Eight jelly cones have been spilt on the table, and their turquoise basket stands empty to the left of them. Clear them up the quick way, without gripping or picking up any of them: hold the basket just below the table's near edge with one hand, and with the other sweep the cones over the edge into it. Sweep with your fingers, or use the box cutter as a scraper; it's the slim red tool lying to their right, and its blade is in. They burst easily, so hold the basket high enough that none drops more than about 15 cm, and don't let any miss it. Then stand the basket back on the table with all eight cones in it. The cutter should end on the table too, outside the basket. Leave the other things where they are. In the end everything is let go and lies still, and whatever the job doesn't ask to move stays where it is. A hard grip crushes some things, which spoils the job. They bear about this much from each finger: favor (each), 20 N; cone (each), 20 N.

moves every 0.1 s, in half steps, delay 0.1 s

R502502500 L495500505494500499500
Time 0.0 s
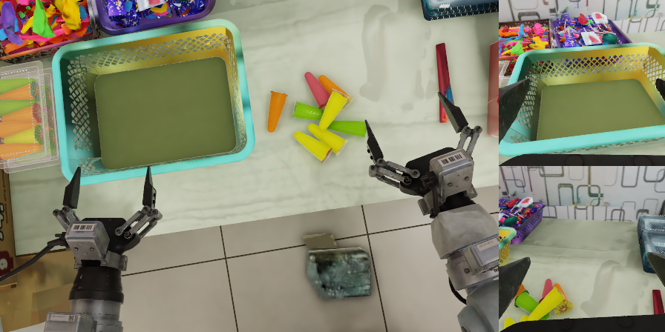C581 R529677292468525591594499534102e587653138 L430677273500527596600501500101e430653110

R504504503496502499500 L492500511490500499500
R509508505492504499500 L482492528480498497496
R515504510490504499500 L476494539470498496500e448546577
R520506513488506498493e507510519 L473476545476498497487e441542586
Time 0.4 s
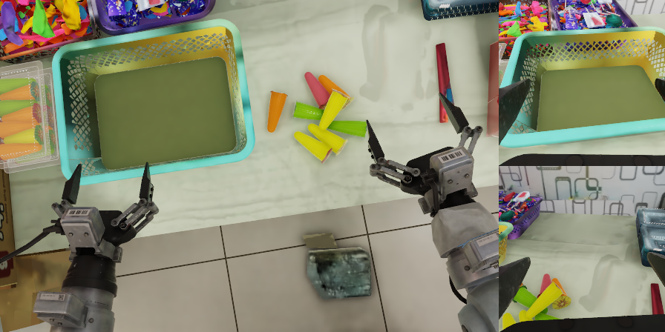C581 R530679292469531590595500532102e587654140 L427680276500544590600497501099e422656118

R524508516486508498493 L478478539480500499489
R528514518480508495487 L481486532482498499489
R531514521479510495490 L482492530482500501494
R531510523480512497485 L484498530478502501491e335416608
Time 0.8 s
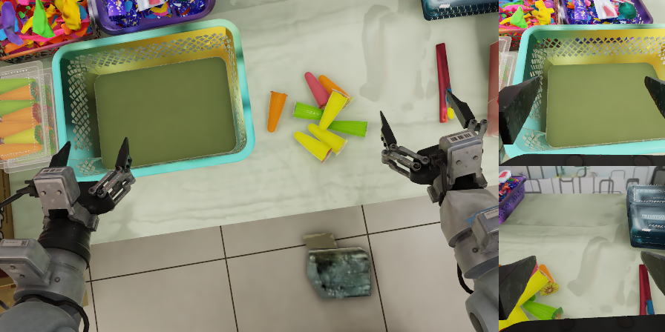C581 R535683294475543587596502527091e587657144 L424678282500556583600494504086e401655134

R529510520482510497489e515520551 L477496535474500500494e360410619
R524506518486508498488e543504553 L472494540470500500489
R516504512490504497493 L467494546470498500492
R511508510490504497492 L463490549470498500486e426394623
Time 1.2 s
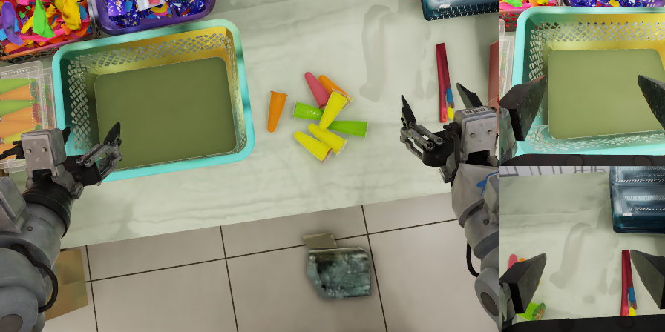C581 R541686297482554582598503520075e591660154 L421679288503573569599491505075e375638157

R515512510488504496495e585468569 L465492546470498498490e441384613
R514514512486504496492e582464574 L458494540474498500486
R518514513487504494494 L463498535476498499491
R520514515487504494490 L463498529478498499489
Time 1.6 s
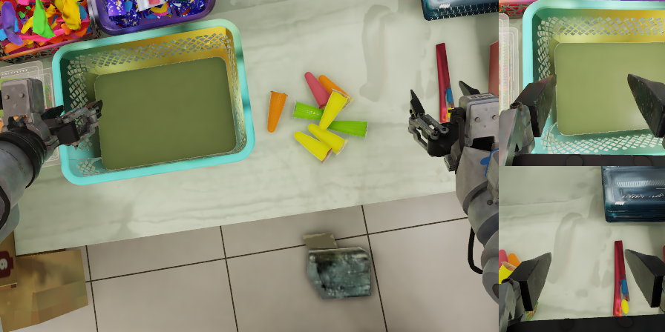C581 R544688299486562577599504515067e606654166 L416679295506586551599489508059e364617178

R522518513484506496493e552466574 L464498525480498499493
R526522516482508495489e549464580 L465500519482498497491
R528526518480508495492 L465500517484498498494
R524534518480508495489 L466502511484500498492
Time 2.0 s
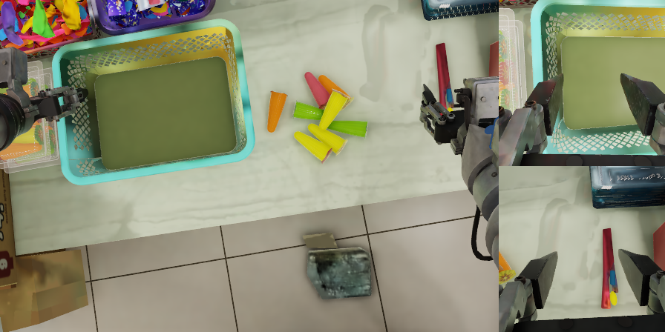C581 R549694301492573568600503509053e615648182 L411680298510593536598486510047e363594191

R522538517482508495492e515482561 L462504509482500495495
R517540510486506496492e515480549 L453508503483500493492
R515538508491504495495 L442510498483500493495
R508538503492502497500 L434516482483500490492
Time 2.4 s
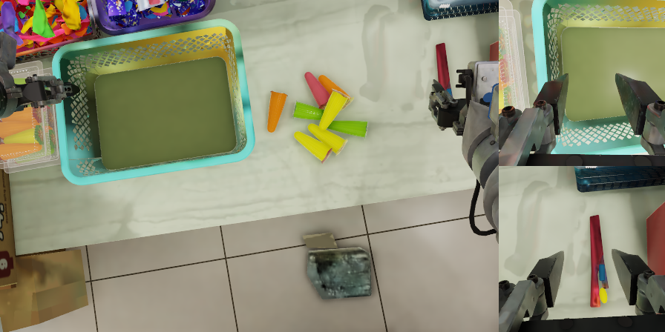C581 R552700303496579561600501505044e617646191 L409681299518595526597479510040e367574201

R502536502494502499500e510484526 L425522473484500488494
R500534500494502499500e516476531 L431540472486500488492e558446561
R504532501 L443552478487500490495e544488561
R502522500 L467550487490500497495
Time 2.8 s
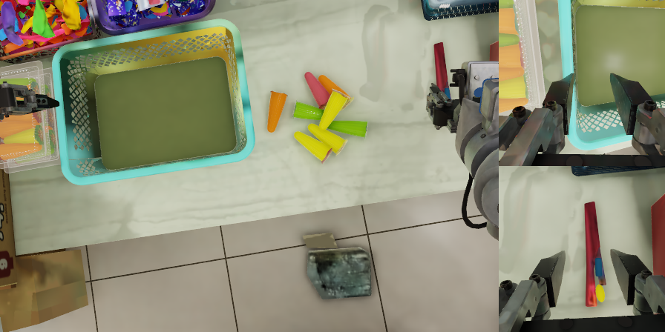C581 R552707304498582558600501503043e618643195 L400687295530594516594469510031e378557212

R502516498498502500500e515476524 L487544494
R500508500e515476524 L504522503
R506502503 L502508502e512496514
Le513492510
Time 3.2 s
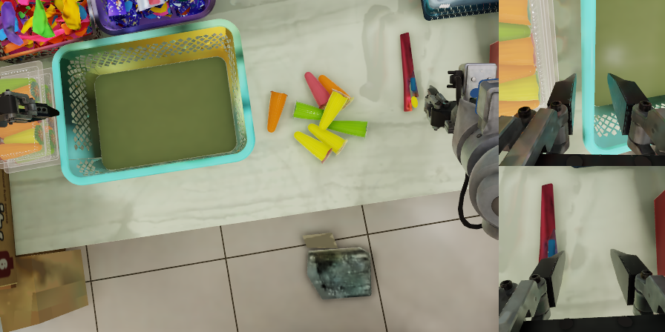C581 R552710304498582557600501503043e620641198 L397693294530595512594469511027e381559218

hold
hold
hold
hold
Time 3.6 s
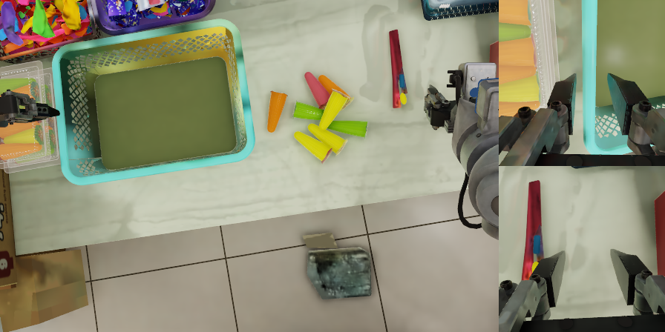C581 R553710304498582557600501503043e619641199 L397694294530595512594469511027e382559219

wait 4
R489502506 L502506500500498498500
R478504513 L504510501
R448506527e469524550 L504524499e522500527
R430508540498500500500e453532572 L508534501e531504537
R427510544 L505538497
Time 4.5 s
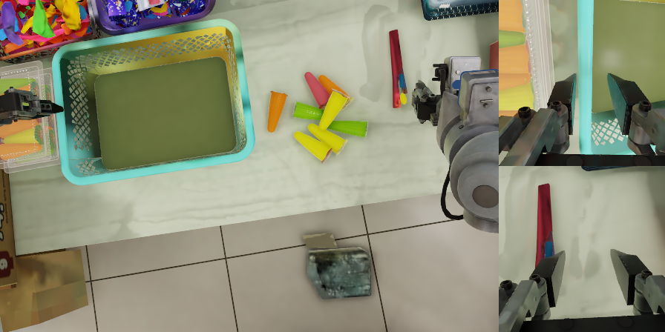C581 R545711308499583556600500502043e614645205 L399696296531594514594467512027e384560222

R434514539 L505538497
R465524521e478504539 L508536499
R485532508e502484531 L510536501e524514530
R502532502 L508528501e526508530
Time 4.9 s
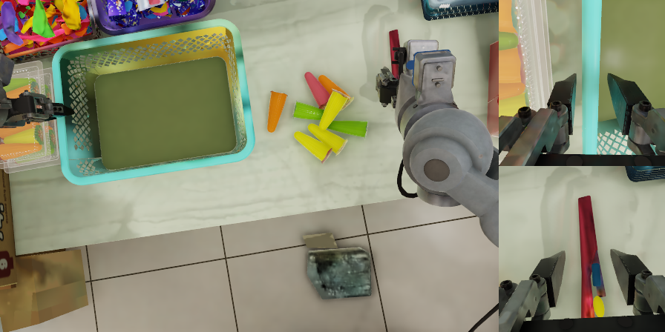C581 R536716313498583556600501502043e607649213 L400703296531594514594467512027e387562227

R500526500 L503522494
R500514500 L499514494
R498506500e503492510 L499508496
R496502499e503492510 L498504498
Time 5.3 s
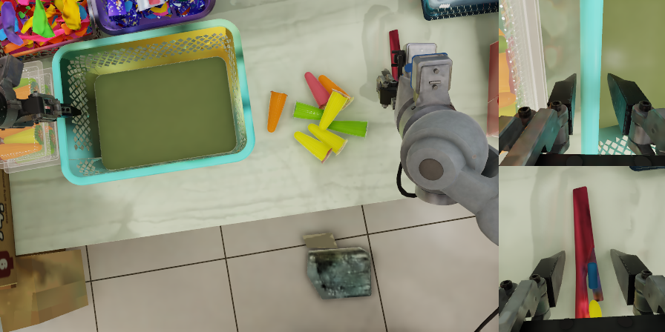C581 R536719313499583556600500502043e608648215 L401705296531594513594468512027e390563229

L501504496
L501504496
L501504496
L501504496
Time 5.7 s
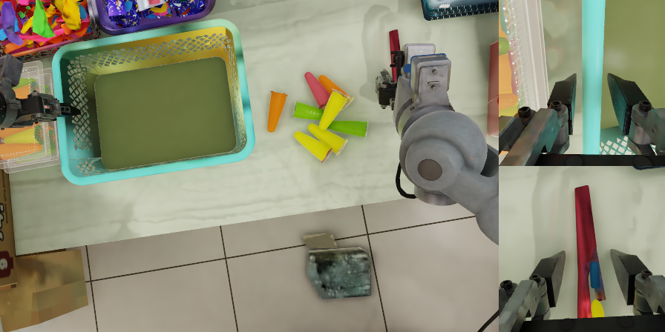C581 R536719313499583556600500502043e609647216 L401705296531594513594468512027e390563230

hold
hold
hold
R500500500500502500460 L500500498500500500473
R500500500500502500460 L500500500500500500473
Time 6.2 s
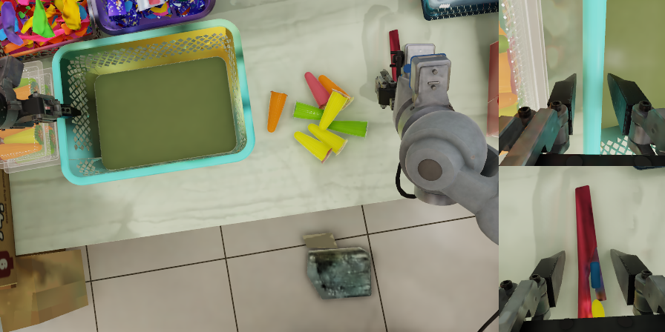C581 R536719313499583556600500502037e609647216 L401706296531594513594468512022e390564230

R498500500500500500470 L500500500500500500484
R498500500500500500483
R498500500500500500483
R498500500500500500483
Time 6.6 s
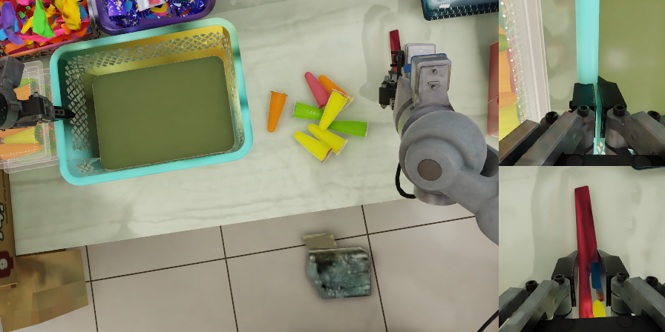C581 R536719313499583556600500502018e608647216 L401706296531594513594468512003e390562229

R500492500 L500484498
R500484500 L502470498
R498464500 L516444474
R499446504e519466521 L527428449
R490442511502484500490e532446527 L550438418
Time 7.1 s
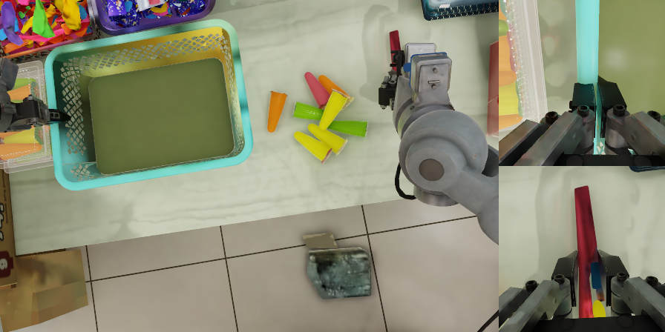C581 R536714312499583555600500501018e610644217 L403697290530595513594469512003e389555224

R482448514504468499490 L565456400
R480466509502462500490 L579478384
R480480509500462500490e531440521 L581490384
R484488512500462498490e527438526 L581496384e460488428
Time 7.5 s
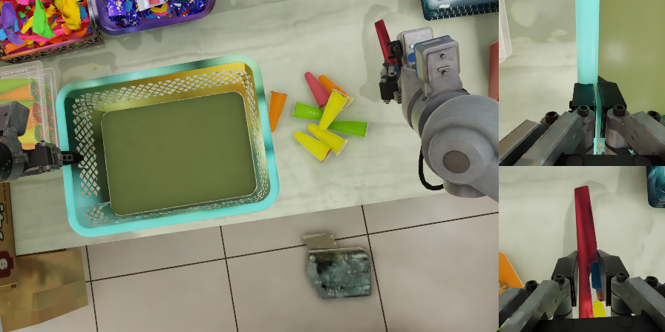C581 R530707314483583553596502527018e616635221 L415692270529595514594469512003e385544211

R488492514503462496490 L581496384e449502422
R486498512502462498490 L587492389499500494498
R486502510500464498490 L587492389
R490502513500464498490e508452529 L579496386e469510449
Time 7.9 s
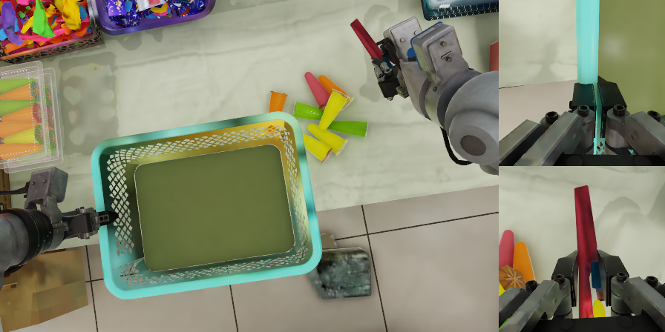C581 R526706316471582549586501551018e619627224 L428692251530594513594468513003e380543200

R488498512500464498490e503450535 L581496384e463522448
R492498515501464496490 L589504389
R486500514500462498490 L590514392496502497498
R486500514500464500490 L593540402494502497498
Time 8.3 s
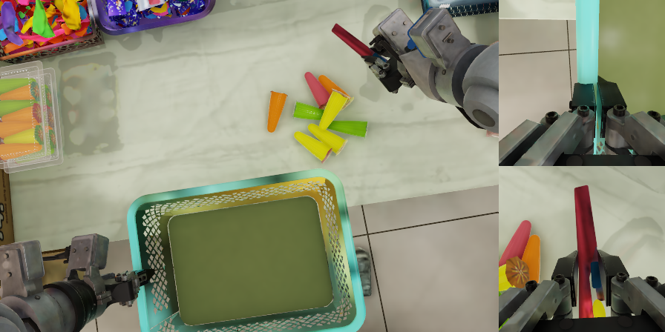C581 R521706317457583537565500576018e618618231 L444693227529595513594469513003e375551198

R484500516500464500490e484466540 L597558419e484618587
R484500516500464498490e479464546 L591582440e498648609
R486500516502462498490 L591596459495500495498
R484500516502462498490 L579608483
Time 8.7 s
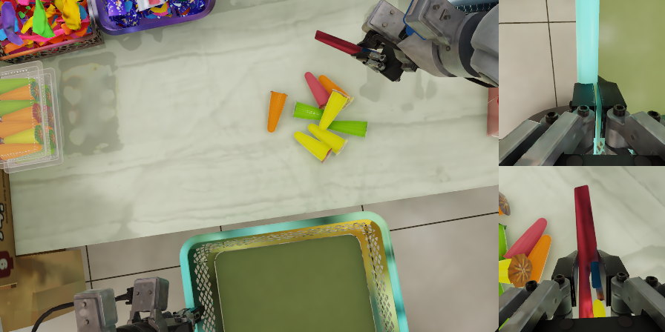C581 R516706318448582523541501591018e614614239 L461709216530595513594468513003e376573215

R486502516500464498490 L573612496
R481500518500464500490 L568612504
R483504518500464500490 L566610505e548638533
R483506518502464498490 L547586521e529602508
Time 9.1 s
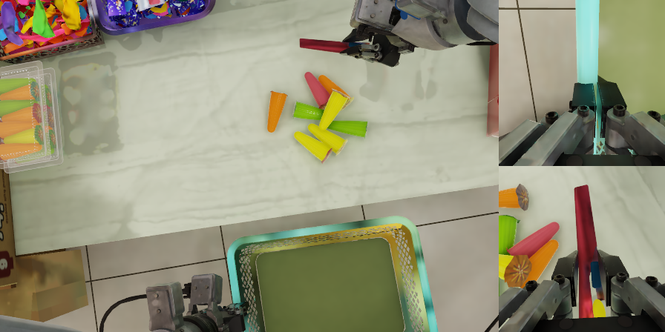C581 R512706320444582509517501598018e608612247 L474728216531594511594468513003e386596231

R483508518502466498490 L531562535
R486508516500472498490 L514528555
R490508515500476498490 L501508561
R496506512500484498490 L495496560
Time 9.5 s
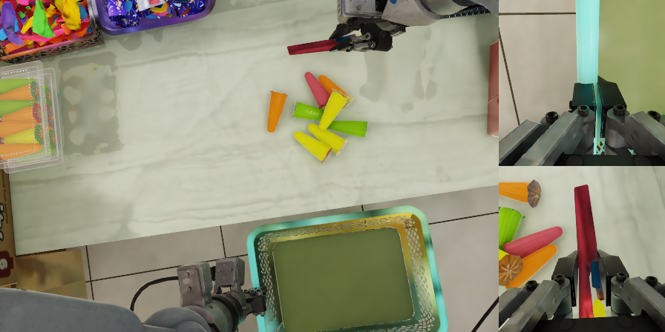C581 R507708321444582495491500600018e598612255 L479739223531595510594468513003e390608233

R499504510500492500490 L496494554e489490492
R501502506 L499496532e489498492
R501502504 L500498516
hold
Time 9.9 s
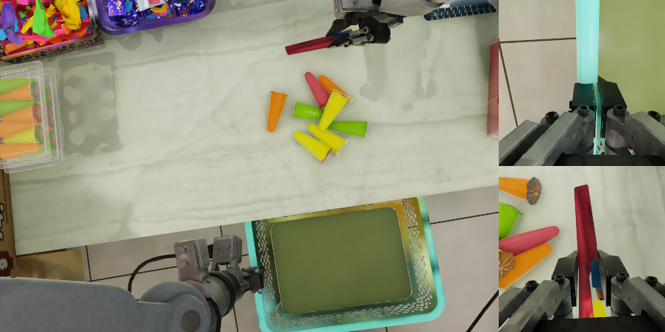C581 R507708323444582493487500599018e594613257 L478738230531594511594468513003e389606232

hold
hold
R501516496
R501532496500498498490
R504548484
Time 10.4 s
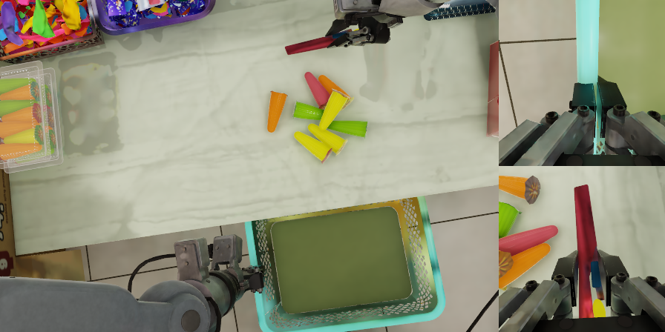C581 R507711323444583492487500599018e594614257 L478738230531594511594468513003e389606232

R505552477
R510536457
R511514441
R510500433
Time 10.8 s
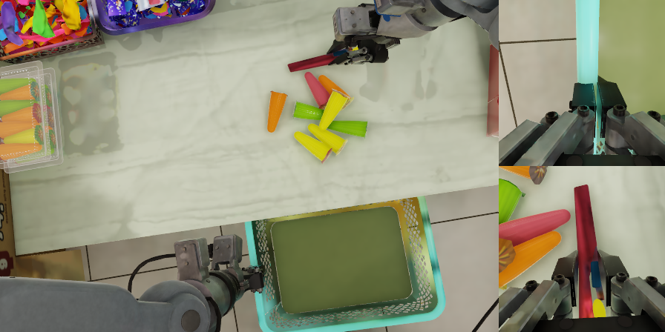C581 R508718317445583493487500599018e595616255 L478738230531594511594468513003e389606232

R506500430
R506500428
R506500430
R506500430e540506459
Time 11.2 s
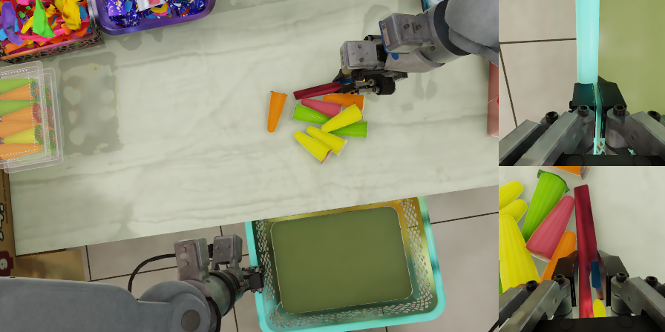C581 R510718305445583493487500599018e605615249 L478738230531594511594468513003e389606232

R506500428e540506459
R504498430
R506496432
R506498430
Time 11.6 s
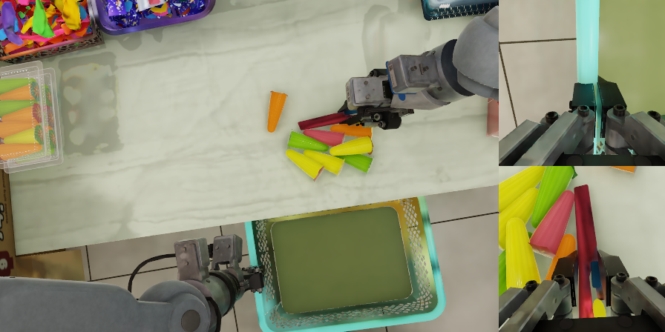C581 R512718290444583493487500599018e613614241 L478738230531594511594468513003e389606232

R508500430
R506500428
R508500428
R508500428
